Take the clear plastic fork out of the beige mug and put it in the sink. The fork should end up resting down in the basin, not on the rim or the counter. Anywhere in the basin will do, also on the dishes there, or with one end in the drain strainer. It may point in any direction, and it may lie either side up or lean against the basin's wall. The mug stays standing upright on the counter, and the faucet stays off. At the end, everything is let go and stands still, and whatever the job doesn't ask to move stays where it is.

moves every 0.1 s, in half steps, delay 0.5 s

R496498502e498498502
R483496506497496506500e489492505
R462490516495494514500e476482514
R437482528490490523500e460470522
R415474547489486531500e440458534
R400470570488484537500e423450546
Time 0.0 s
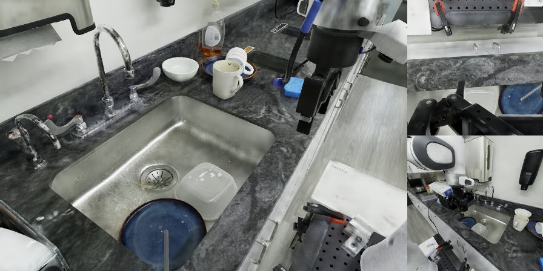C540 R553578347503599488441492420087e645493282

R390468595490484541500e405444558
R383470620493486544500e394442571
R382472649499488546500e383444584
R387478675507490547500e377450596
R399486701513494546500e375458604
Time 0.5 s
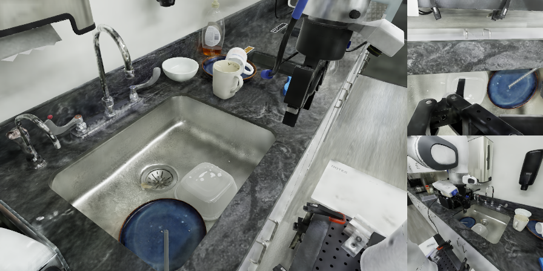C540 R543576350491599486446483417087e641491285

R417496721520498540500e374468611
R437508735527502535500e375480616
R459518743533504530500e381492618
R481530743538506522500e389502619
R501538737539510516500e399512616
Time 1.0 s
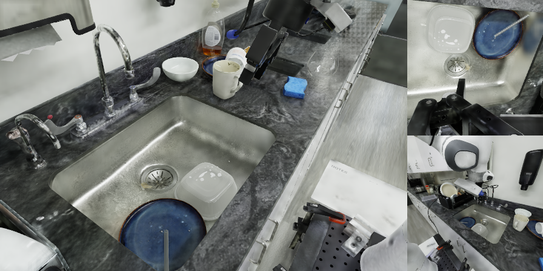C540 R522570372462591485460469414087e626483295

R521544723537510508500e410520611
R533546703536510504500e421524602
R540544679534510500500e432528591
R541540649528508497500e446526577
R534534616524506497500e457524562
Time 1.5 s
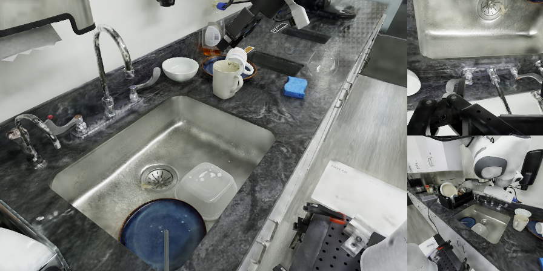C540 R514571414442582503462477410087e607479313

R524522583517504496500e469518543
R513512552510502497500e481512526
R505502531508500499500
R500498518
R501498512
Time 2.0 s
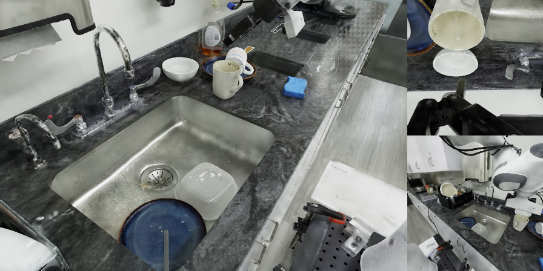C540 R522579446442578525455495411087e595482329

R501498510
R501500510
R501500508
R501502506
R502502504
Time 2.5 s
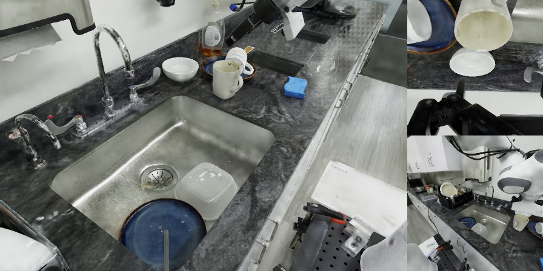C540 R524581453444577529454500411087e592484333

hold
hold
hold
hold
hold
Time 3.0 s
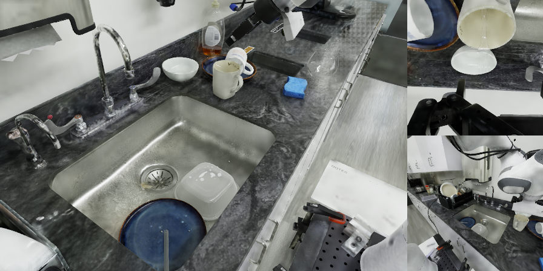C540 R524581454443577530454501411087e591484333

hold
R487518513
R471534523
R458554536
R447566541
R456552534
R458548534
R463540530
R463536528
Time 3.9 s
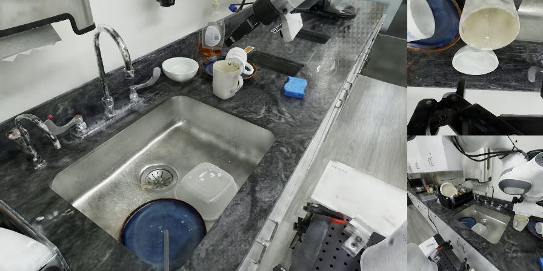C540 R523583456443576530454501411087e589486335

R472526521
R474524517
R476520514
R479518512
R479518510
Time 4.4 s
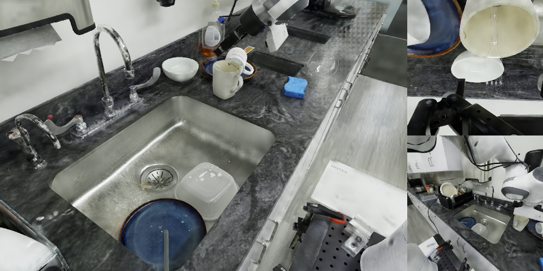C540 R516593461443577530454501411087e582491343

R481516510
R481516510
R483516508
R485512508
R487508505
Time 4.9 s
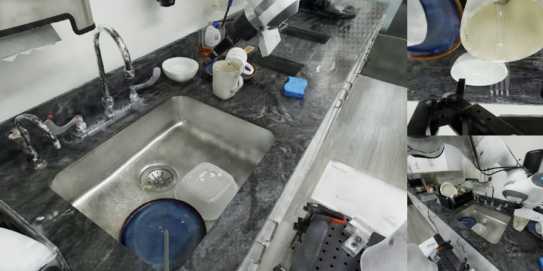C540 R512597464443577530454501411087e579494347

R492504503
R492502501
R494500499
R494500499
R496500500
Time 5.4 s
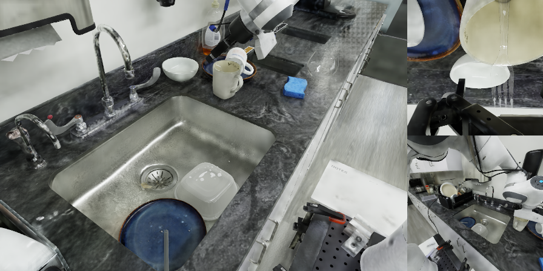C540 R510600465444577530454501411087e577496349

hold
hold
hold
R500500500500500500460
R500500500500500500460
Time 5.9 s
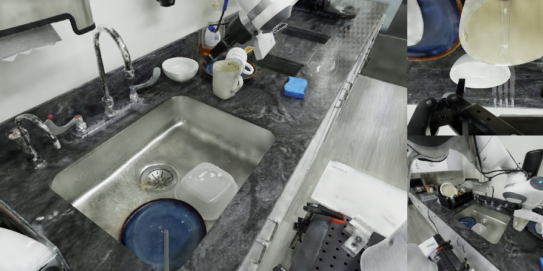C540 R509601466443577530454501411087e577497350

R500500500500500500460
R500500500500500500460
R500500500500500500460
R500500500500500500460
R500500500500500500460
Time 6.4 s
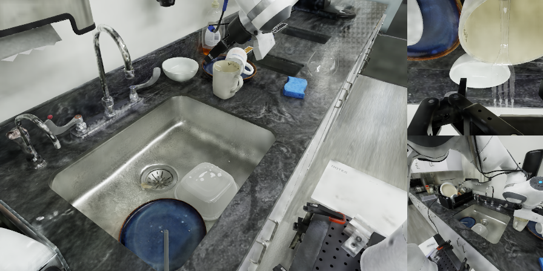C540 R509601466443577530454501411079e577497350

R500500500500500500463
R500498500500500500472
R500496500500500500475
R496478502500500500475
R492460503498500500475
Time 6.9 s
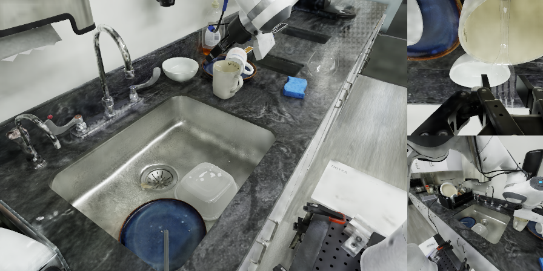C540 R509601466443577530454501411037e577497350

R486426503
R484398500
R483370490
R486354482
R491364469494500499490
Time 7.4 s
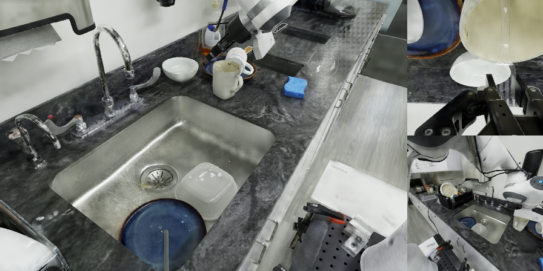C540 R509600466443576531454501411026e577497350

R496380461492502499490
R502426464492502499490
R507466469492502497490
R511494475490502495490
R512508477490502495490
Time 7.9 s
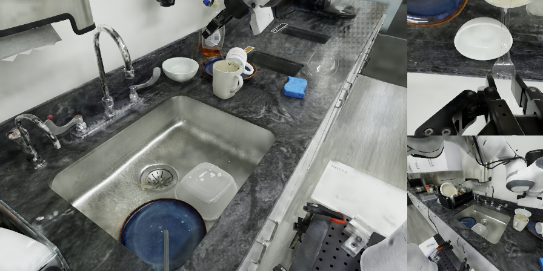C540 R504580469443575532455504411025e579494346

R512510477490502495490
R512508479492500495490
R510506481494500497490
R508500485
R505496488
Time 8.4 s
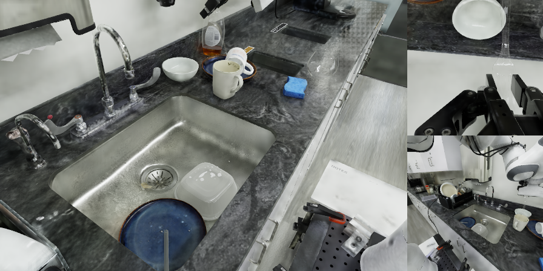C540 R503566467442574533454503411025e582490341

R503494492
R500496496
hold
hold
hold
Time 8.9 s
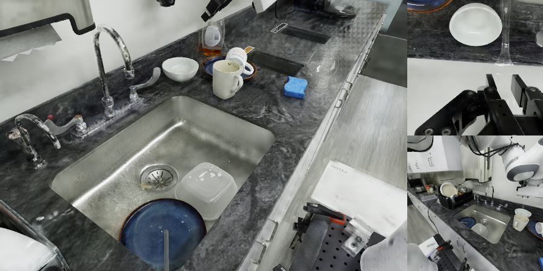C540 R504568465443577530454501411025e582490340

hold
hold
hold
hold
hold
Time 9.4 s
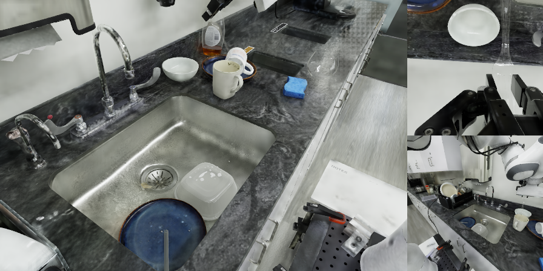C540 R504567464443577530454501411025e583489339

hold
R500502478499500494490
R501504454497502490490
R502510428495502485490
R505512410496504483490
R510518405496506481490
R514526403496506479490
R516534407496506477490
R515542413496506477490
R514548421495506475490
R512554427495506475490
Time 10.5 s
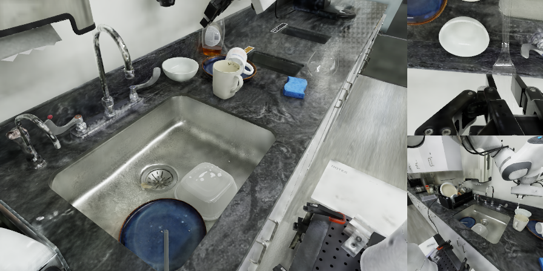C540 R503570455450582527455502411025e584487335

R511560433495506475490
R509564437495506473490
R508568443493506473490
R507570448493506471490
R504576460493506471490
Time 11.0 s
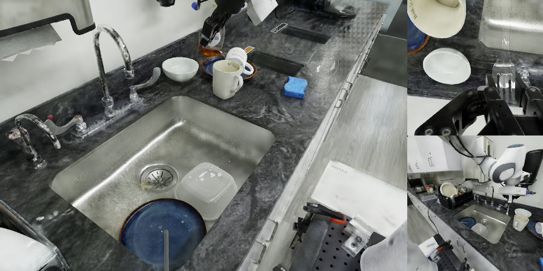C540 R504579439465590525454507411025e587484329

R501582468493506471490
R501586474493506471490
R498588480493506469490
R495588487495506471490
R490588495495506471490
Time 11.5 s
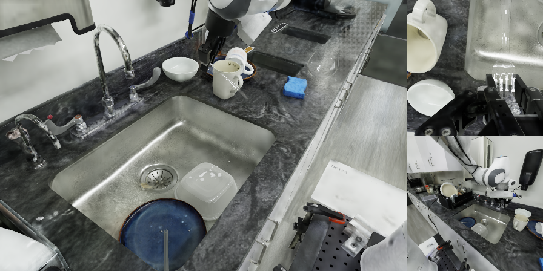C540 R505592426483596521454511412025e585484328

R490588501495506471490
R489590505497506474490
R487592509497506476490
R487592511499504476490
R486594515498504480490
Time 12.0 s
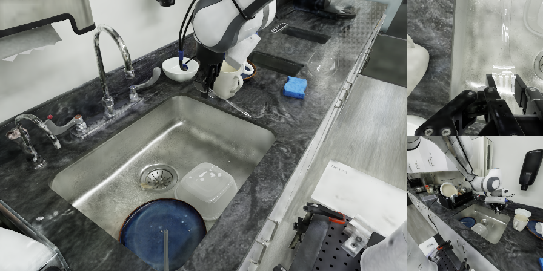C540 R507609418501599516455515412025e576488331

R486594517499504486490
R486594521501504490490
R484596520
R480596522
R478598522
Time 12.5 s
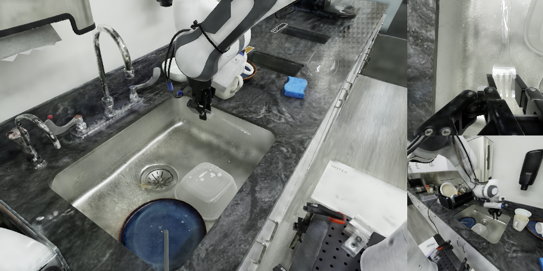C540 R506626416517598512456518412025e564496335

R478574518
R476568518499504506490
R476562516499504506490
R476560516499504506490
R478548514499504506490
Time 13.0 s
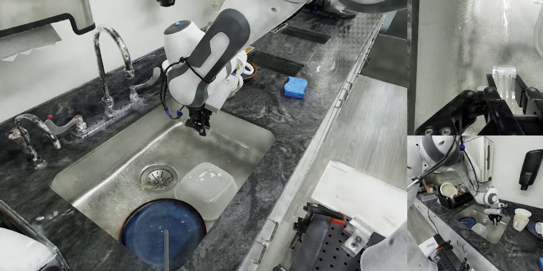C540 R507643417524596512457522412025e554506339

R481546512499504506490
R481540510497504506490
R481538510497504506490
R481534510497504508490
R481534510499504508490
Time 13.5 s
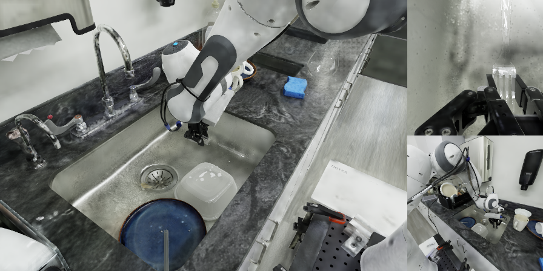C540 R506654419525596513457523412025e549514342

R483532508497502506490
R483532506497502506490
R481530506497502506490
R481524506497504506490
R483520506497504508490
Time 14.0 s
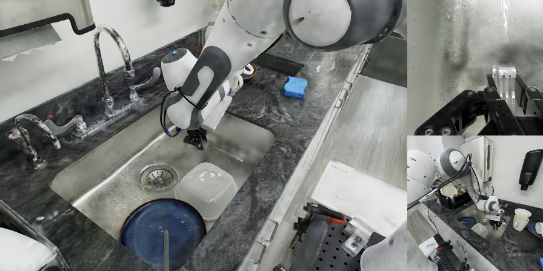C540 R506660420525596513457523413025e547518344

R483516506497504508490
R485512505497504506490
R485512505497502506490
R486512503497502506490
R488510503
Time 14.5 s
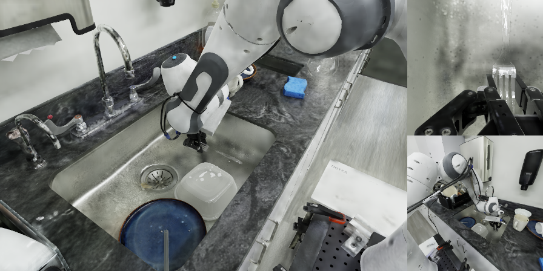C540 R506663420525596513457523412025e545520345

R492508503
R496504504
hold
hold
hold
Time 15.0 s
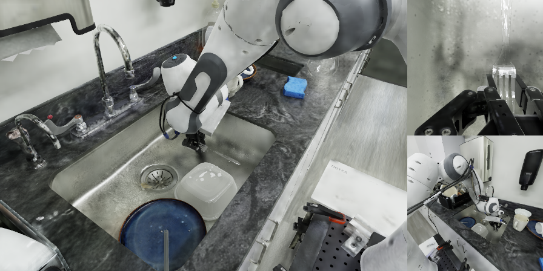C540 R504664420523596512456522413025e545521345

R500500498500500500540
R502498498500500500540
R502498498500500500540
R502496498500500500540
R502478496500500500540
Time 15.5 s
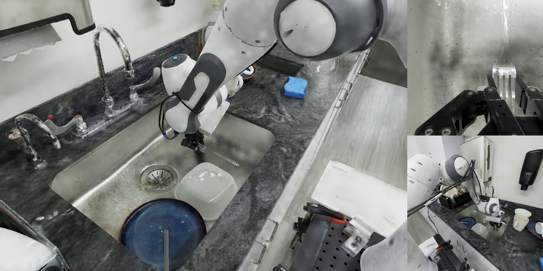C540 R504665421522597512455521413025e545522346

R503458494500500500535
R505418488500500500527
R510384483500500500518
R519350474500500498509
R528332465
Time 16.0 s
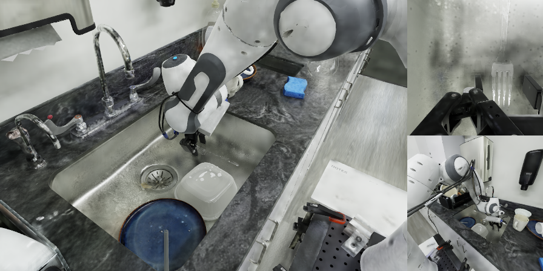C540 R503665421522597511455520413057e546521346

R533326457
R537326456499500494500
R539344458499500494500
R538364462499500494500
R537410470499500494500
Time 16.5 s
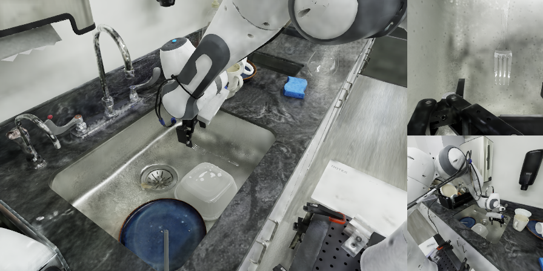C540 R501651422520597513455520413088e549514343

R535450477501500494500
R532480483501500492500
R530494487501500492500
R525494489501500492500
R523492490503500492500
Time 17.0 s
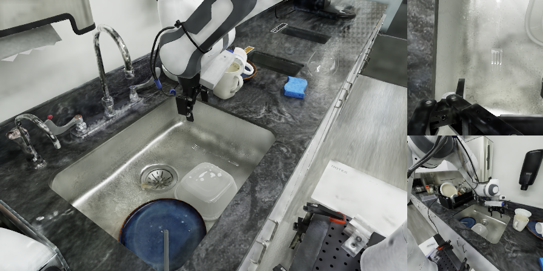C540 R502623418519597512455519413088e559499335

R517490492
R511490493
R507492495
R504494496
hold
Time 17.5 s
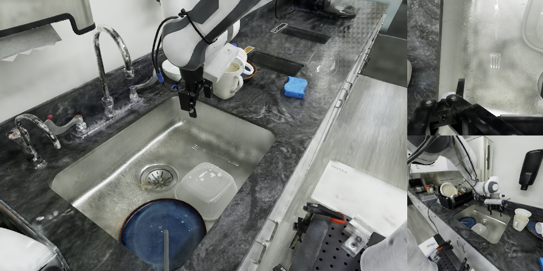C540 R504620416520597511456519413088e562497334

hold
hold
hold
R496502502
R496502502
